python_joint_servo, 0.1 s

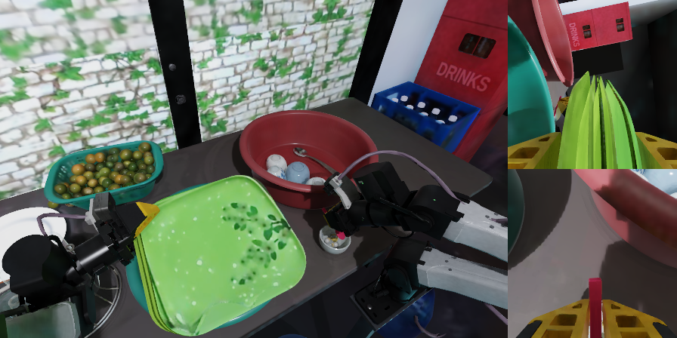R joints 18 27 21 -40 5 4, 195 -257 111, 68 15 -72, 22 -98 1, 7. L joints -5 85 26 71 73 -92, 283 128 238, 21 -98 6, -17 2 99, 46. Camera -87 117 651, 65 -36 -67, -48 -88 0
right.servo_j([0.319, 0.475, 0.373, -0.703, 0.079, 0.068])
right.gripper.move(0.007)
left.servo_j([-0.079, 1.489, 0.461, 1.235, 1.272, -1.612])
left.gripper.move(0.046)

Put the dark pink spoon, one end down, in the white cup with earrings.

right.servo_j([0.315, 0.367, 0.271, -0.613, 0.085, 0.084])
right.gripper.move(0.002)
left.gripper.move(0.002)
